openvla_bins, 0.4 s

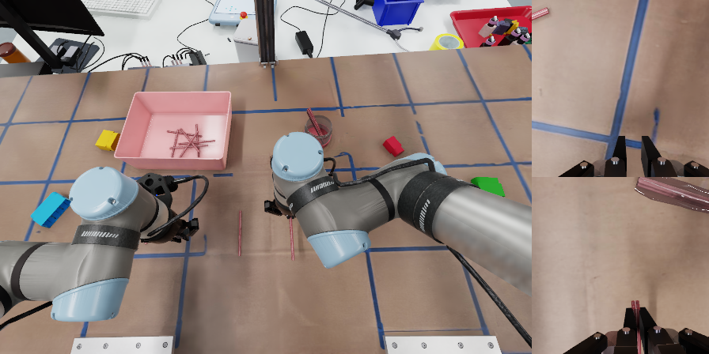R 64 97 651, 6 41 91, 100 -4 -4, 6. L -210 151 626, 5 42 91, 97 -22 4, 15. Camera 704, -5 -41 -91

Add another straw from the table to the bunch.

79 139 148 128 128 128 10 59 117 130 126 118 107 45
